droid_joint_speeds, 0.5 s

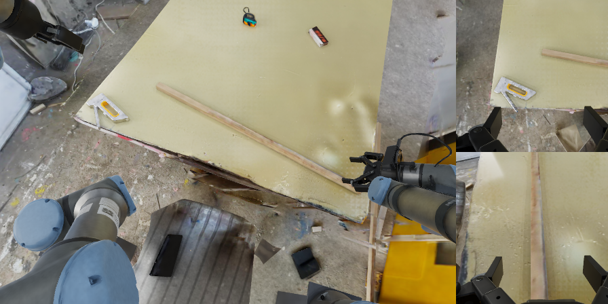R joints -95 -109 -131 -23 139 -78, 458 -370 198, 14 74 -66, 97 -23 -6, 88. L joints -46 -55 -111 -85 71 41, 376 458 539, 45 -3 -89, -2 -100 2, 88. Camera -4 -11 1025, 43 5 -90, 28 -96 8

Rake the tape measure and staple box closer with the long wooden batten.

[0.11, -0.16, -0.04, 0.32, -0.02, 0.16, 0.27, 0.00, 0.00, 0.00, 0.00, 0.00, 0.00, 0.00]
